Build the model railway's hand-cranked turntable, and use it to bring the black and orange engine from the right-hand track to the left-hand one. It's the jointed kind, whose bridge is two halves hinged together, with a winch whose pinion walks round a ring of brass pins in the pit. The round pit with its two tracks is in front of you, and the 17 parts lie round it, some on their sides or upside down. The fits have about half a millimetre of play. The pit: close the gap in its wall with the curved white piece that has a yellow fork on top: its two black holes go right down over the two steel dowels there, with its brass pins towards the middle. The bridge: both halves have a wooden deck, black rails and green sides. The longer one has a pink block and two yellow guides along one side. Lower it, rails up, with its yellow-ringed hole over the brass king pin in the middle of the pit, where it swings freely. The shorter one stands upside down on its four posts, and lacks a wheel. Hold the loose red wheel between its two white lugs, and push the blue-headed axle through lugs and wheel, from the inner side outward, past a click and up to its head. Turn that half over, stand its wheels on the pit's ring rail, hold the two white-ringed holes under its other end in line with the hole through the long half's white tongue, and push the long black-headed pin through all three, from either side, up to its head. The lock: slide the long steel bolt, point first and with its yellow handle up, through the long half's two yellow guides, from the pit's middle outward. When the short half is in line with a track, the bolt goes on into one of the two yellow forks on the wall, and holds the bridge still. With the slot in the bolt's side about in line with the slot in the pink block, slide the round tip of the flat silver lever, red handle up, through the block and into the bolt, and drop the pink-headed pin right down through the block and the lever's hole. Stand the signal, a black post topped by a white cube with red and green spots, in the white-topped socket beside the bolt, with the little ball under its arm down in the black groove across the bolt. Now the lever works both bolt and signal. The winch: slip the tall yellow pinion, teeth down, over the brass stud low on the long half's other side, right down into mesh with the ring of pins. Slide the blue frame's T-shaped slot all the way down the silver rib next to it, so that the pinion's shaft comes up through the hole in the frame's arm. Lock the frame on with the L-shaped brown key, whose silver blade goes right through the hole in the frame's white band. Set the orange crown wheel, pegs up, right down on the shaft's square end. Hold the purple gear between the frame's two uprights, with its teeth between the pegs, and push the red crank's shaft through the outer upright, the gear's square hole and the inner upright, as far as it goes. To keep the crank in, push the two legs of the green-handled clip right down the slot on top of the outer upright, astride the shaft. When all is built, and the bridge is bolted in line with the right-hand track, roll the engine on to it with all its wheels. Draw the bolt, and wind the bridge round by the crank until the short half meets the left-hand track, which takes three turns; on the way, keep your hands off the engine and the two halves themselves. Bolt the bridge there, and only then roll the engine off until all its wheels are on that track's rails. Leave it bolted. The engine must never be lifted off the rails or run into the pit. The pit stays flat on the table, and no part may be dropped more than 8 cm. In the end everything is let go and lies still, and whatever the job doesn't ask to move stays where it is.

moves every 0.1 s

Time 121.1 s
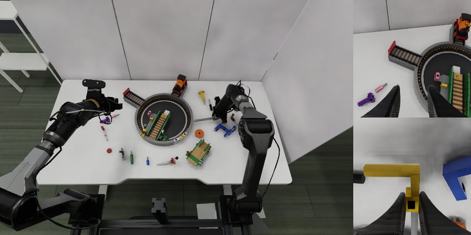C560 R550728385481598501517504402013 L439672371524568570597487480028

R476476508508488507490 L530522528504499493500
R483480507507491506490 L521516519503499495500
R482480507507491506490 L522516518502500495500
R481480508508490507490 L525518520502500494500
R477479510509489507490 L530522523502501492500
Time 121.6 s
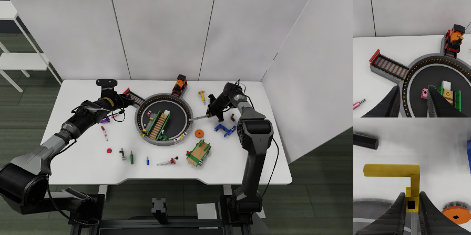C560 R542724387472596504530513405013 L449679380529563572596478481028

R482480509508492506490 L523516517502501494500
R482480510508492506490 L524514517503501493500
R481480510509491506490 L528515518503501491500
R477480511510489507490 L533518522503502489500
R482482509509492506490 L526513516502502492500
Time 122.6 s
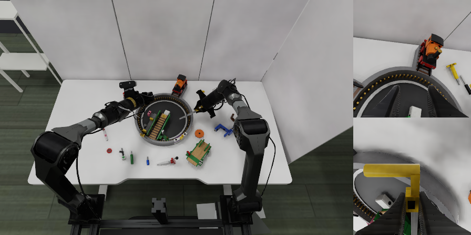C560 R527718390456589510548533419013 L470693395545550574587455478028

R479487511509491506490 L531515512501505488500
R475487511511490507490 L537519514501506486500
R481488509509493506490 L528514509500505490500
R480488510509492506490 L528514508499505489500
R477488511510491507490 L531515509499505487500
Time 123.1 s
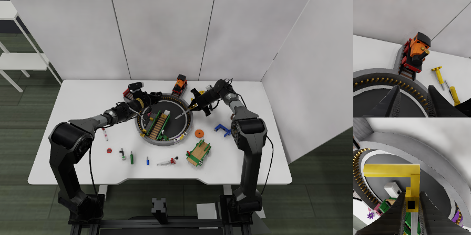C560 R519716392448585512554544428013 L481700401556542571577441475028

R476488511511490507490 L533517509499506486500
R471487511512489509490 L532518507499506487500
R470486511513489509490 L528515506499506489500
R473487511512490508490 L523510504500505492500
R476488510511492507490 L518506503500504495500
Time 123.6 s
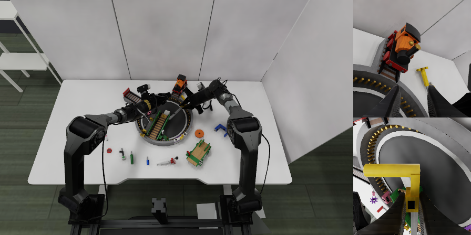C560 R509715394438577513559557443013 L491707404566534568565429473028

R480489509509493506490 L515504503501503498500
R483490509509494505490 L512502503
R486490508508495505490 L510502502
R490490507507497504490 L508502501
R491491507506498504490 L506502499
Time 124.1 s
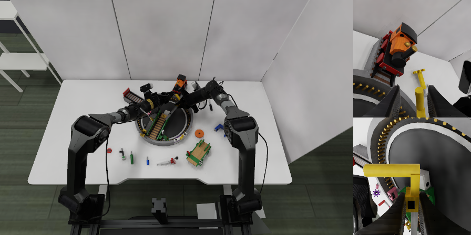C560 R503715396433573514560564452013 L494708407567532567563428472028

R491492508505498503490 L505502497
R491494507505497503490 L504502497
R490494507505497503490 L504501497
R493493506504498503490 L503501497
R496491505504499503490 L503501497
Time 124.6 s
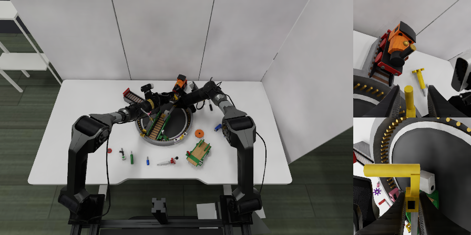C560 R500717396431571514560567455013 L495708406567532567563428471028

R498490505503500502490 L502501498
R499490505503500502490
R499491505
R499490505
R500492504
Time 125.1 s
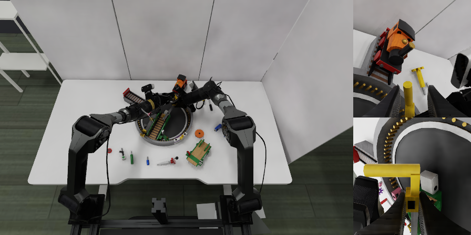C560 R500716397430570514559568457013 L495708406568532566563428471028

R500494503
R500495502
R500496501
R500497501
R501498500
R500498500
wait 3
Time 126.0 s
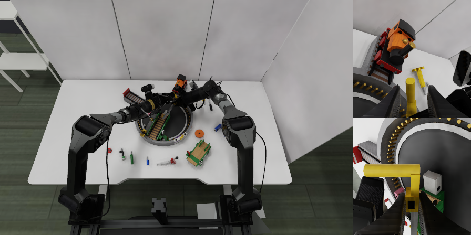C560 R499715398429569515559569457013 L495708406567532566563428471028

hold
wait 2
L503502504
L506504507
L508506508
L506507504
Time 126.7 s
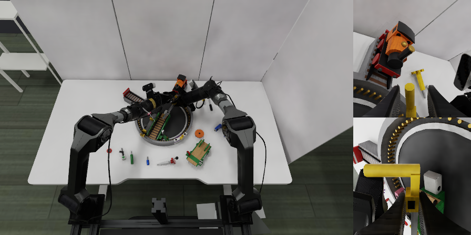C560 R499715398429569515559569457013 L497709408567532567563428471028

L505507503499501500500
L505507504
L506506506
L505506506
L504506504
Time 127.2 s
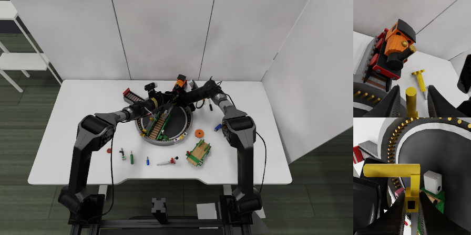C560 R499715398429569515559569457013 L499710410568532566562428471028

L504505503
L503504502
L502504501
L501503500
L501503500
L501503500
L501503500
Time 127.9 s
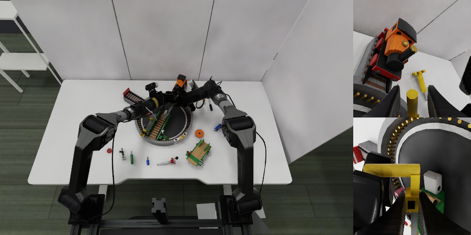C560 R499715398429569515559569458013 L500711410568532566563428471028

L500502500
hold
hold
hold
L500500500500501500473
L500500500500501500473
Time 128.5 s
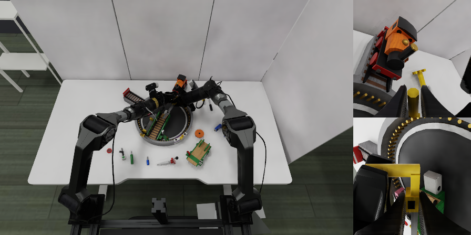C560 R499715398429569515558569457013 L500711410568532566563428470012

L500500500500500500486
L500499500500500500490
L500500500500500500490
L500500500500500500490
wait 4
R500500500500500500514
R500500500500500500514
R500500500500500500511
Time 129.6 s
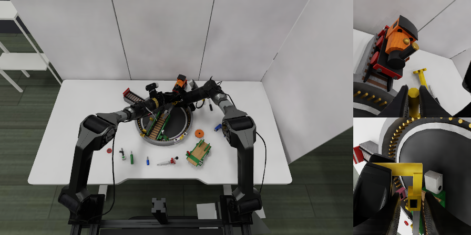C560 R499714398429569515558569457025 L500712410568533565563428470011

hold
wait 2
R509493498
R518485497
R516487497
R511493497
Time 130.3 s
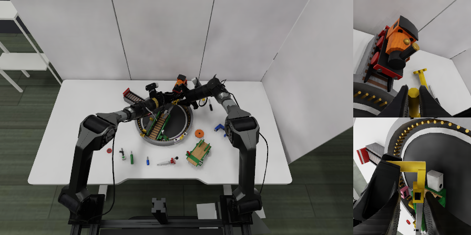C560 R503710399429568518557570458025 L500712410568533565563428471011

R504500495
R502504494
R501504494
R501503495
R501502497
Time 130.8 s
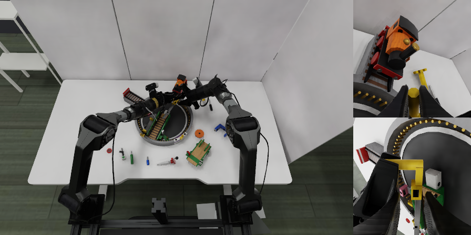C560 R504710398429569517558570458025 L500712410568533565563428471011

R501502498
hold
hold
hold
hold
R506497492501501496509 L498488501504500501490
